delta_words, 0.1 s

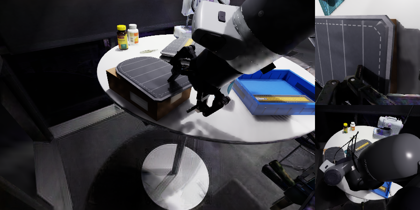R 64 219 312, -37 82 43, 53 57 -63, 85. Camera 273, 2 63 78, 100 -4 0

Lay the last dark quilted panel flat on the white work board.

R right 5 down 1 near 6 ccw 1 tipright 1 close 1
